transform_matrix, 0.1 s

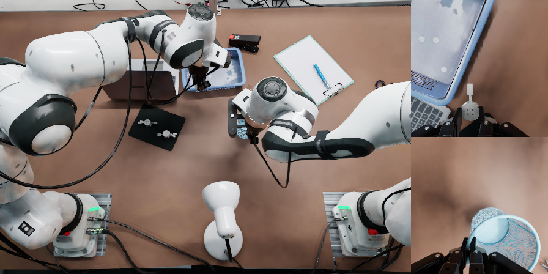R 276 -120 135, 5 2 -100, 100 -1 5, 7. L 465 73 157, -3 7 -100, -86 -50 -1, 27. Camera -46 29 1028, 32 2 -95, -1 -100 -2
right matrix: 0.008 0.999 0.051 0.276 1.000 -0.009 0.018 -0.120 0.019 0.051 -0.999 0.135; gripper: 0.007
left matrix: 0.501 -0.865 -0.032 0.465 -0.862 -0.502 0.069 0.073 -0.075 -0.007 -0.997 0.157; gripper: 0.027

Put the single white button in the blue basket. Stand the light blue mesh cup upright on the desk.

right matrix: 0.021 0.998 0.055 0.269 1.000 -0.021 0.000 -0.066 0.001 0.055 -0.998 0.123; gripper: 0.000
left matrix: 0.495 -0.868 -0.037 0.459 -0.866 -0.496 0.066 0.064 -0.076 0.000 -0.997 0.165; gripper: 0.000
